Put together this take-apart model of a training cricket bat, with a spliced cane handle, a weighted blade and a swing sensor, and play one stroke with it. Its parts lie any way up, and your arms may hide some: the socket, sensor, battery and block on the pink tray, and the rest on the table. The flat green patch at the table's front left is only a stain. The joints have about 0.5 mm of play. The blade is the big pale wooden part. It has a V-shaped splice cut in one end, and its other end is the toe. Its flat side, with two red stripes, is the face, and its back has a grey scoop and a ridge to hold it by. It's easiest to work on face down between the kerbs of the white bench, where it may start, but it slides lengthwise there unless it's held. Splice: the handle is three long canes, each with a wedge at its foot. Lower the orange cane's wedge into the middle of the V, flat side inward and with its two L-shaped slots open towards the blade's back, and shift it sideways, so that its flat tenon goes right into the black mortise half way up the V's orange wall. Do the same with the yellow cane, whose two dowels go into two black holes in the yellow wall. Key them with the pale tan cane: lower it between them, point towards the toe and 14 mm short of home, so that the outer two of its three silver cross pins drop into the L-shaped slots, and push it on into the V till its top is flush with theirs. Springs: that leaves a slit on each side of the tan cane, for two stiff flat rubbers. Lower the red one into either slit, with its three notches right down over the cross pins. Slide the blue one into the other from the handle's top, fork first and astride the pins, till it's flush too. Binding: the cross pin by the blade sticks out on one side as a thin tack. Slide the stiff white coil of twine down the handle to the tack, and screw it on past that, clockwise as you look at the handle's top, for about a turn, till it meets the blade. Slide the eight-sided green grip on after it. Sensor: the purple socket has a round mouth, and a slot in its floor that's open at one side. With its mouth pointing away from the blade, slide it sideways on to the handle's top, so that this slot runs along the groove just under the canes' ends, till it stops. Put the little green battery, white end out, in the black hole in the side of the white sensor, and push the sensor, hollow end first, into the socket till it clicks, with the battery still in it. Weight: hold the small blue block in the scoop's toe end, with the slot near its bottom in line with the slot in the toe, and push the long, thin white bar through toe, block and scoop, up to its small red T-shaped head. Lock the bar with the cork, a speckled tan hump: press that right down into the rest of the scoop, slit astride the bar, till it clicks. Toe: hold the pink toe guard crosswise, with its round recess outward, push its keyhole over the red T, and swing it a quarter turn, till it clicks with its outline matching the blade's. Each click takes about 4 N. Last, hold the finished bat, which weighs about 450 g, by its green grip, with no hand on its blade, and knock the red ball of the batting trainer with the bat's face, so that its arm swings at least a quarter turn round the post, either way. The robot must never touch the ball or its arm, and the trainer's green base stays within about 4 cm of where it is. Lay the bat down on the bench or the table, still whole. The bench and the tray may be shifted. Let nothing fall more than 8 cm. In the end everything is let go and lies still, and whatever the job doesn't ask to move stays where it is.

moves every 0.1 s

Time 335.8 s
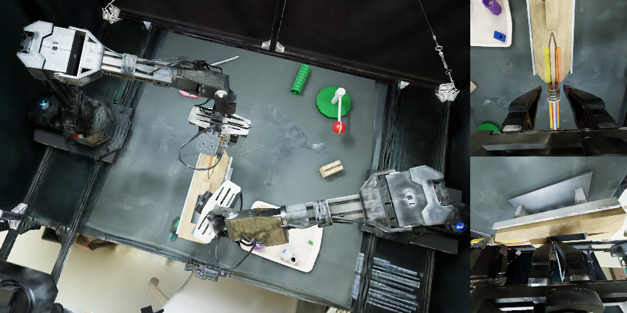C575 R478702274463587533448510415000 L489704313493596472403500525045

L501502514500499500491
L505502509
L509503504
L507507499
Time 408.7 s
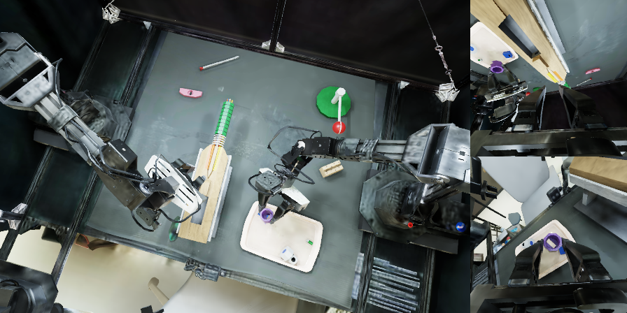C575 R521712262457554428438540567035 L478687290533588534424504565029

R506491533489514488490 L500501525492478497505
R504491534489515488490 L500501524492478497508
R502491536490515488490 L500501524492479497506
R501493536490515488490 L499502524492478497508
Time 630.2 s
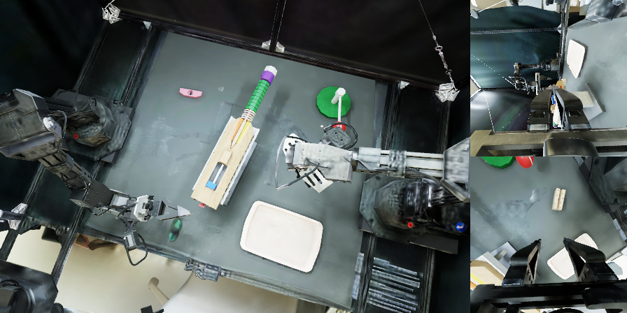C575 R552705295530595512553493416046 L473699264598499482500600499000

R538522512511507488500
R539524512511507488500
R539524512511507488500
R534522511509506489500
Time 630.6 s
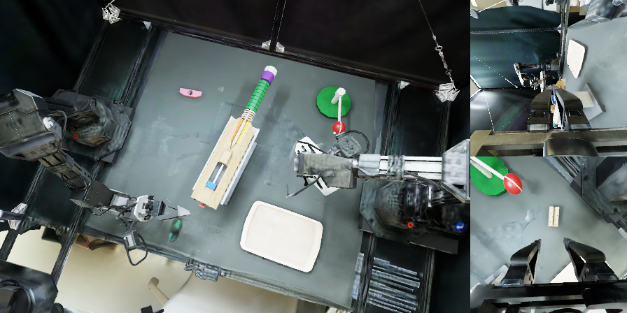C575 R562711296540590518546497411046 L473699264598499482500600499000

R531521510508505490500
R526519509507504491500
R524518508506503491500
R517512507504501493500
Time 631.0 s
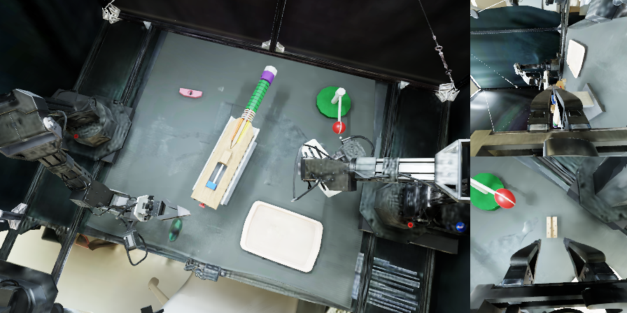C575 R568716298547586521541500409046 L473699264598499482500600499000

R515511507503500494500
R514512507502500495500
R513510507502501495500
R513509507502501496500
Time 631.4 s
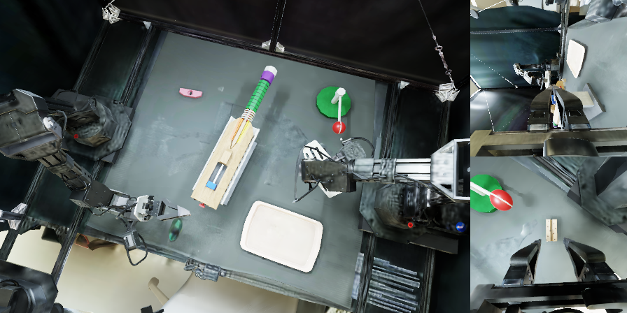C575 R570719298548585522541501409046 L473699264598499482500600499000

R513509508502501496500
R513510508502500496500
R513510508501501496500
R513510508501501496500
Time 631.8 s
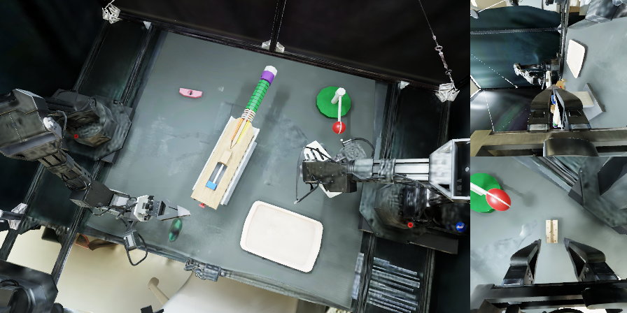C575 R571721298547585522541501409046 L473699264598499482500600499000

R514510509501501496500
R513507508502501496500
R511505507502501496500
R510504507501501496500
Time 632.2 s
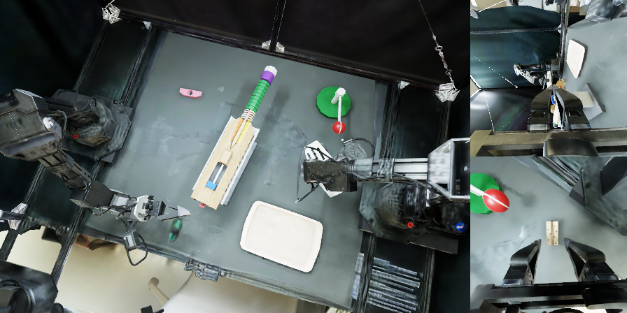C575 R571722299547585523541501409046 L473699264598499482500600499000

R510503507501501496500
R510503506501501496500
R510503506501501496500
R510503506501501496500
R510503506501501496500
R510503506501501496500
R510503506501501496500
R508503505501500496500
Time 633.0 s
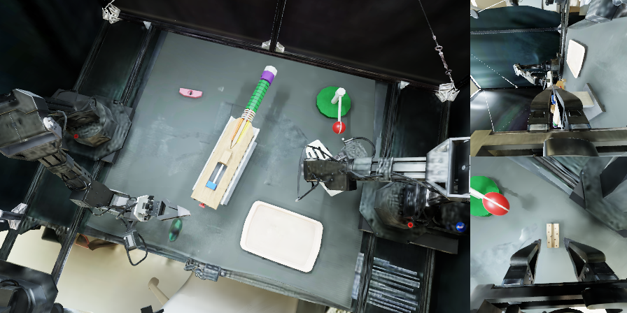C575 R573723300549584523541501409046 L473699264598499482500600499000

R505502503
R503501501
R502500501
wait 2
R506503501500501501500
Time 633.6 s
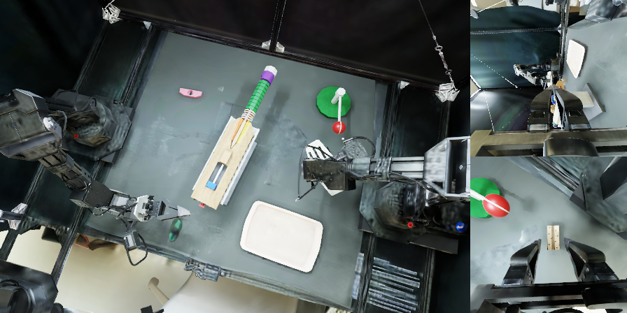C575 R574723300551583523541500409046 L473699264598499482500600499000

R511507502499501502500
R512508504499501504500
R510507504499501504500
R507505503499501503500
